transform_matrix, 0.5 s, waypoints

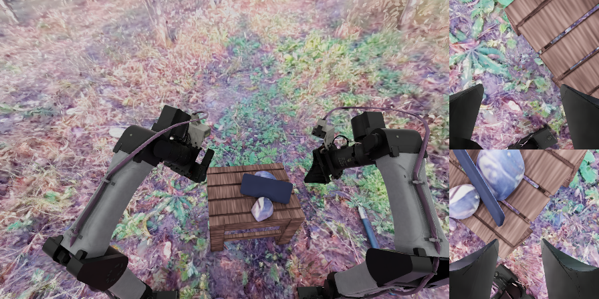R 284 -240 317, 36 62 -69, 63 -71 -31, 47. L 309 132 327, 46 -33 -83, -56 -83 2, 87. Camera -67 30 823, 69 0 -73, -3 -100 -2
right matrix: 0.682 0.634 0.363 0.284 0.327 -0.709 0.624 -0.240 0.654 -0.307 -0.691 0.317; gripper: 0.047
left matrix: 0.690 -0.560 0.459 0.309 -0.454 -0.828 -0.328 0.132 0.564 0.018 -0.826 0.327; gripper: 0.087

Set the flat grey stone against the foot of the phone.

right matrix: 0.832 0.358 0.424 0.290 0.228 -0.917 0.328 -0.294 0.506 -0.176 -0.844 0.300; gripper: 0.048
left matrix: 0.710 -0.540 0.453 0.318 -0.448 -0.842 -0.301 0.154 0.544 0.011 -0.839 0.319
